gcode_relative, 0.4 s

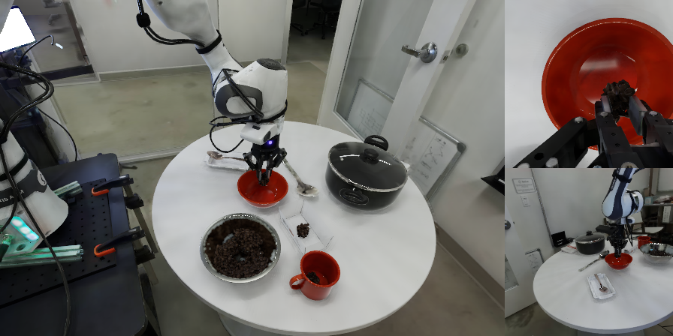R 587 -30 99, 0 0 -100, 98 -22 0, 23. Camera 260 -578 658, 36 68 -64, 90 -44 3

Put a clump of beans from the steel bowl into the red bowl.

G91 G1 X-0.3 Y-0.3 Z-28.6 A0.0 B0.0 C0.0 S0.0
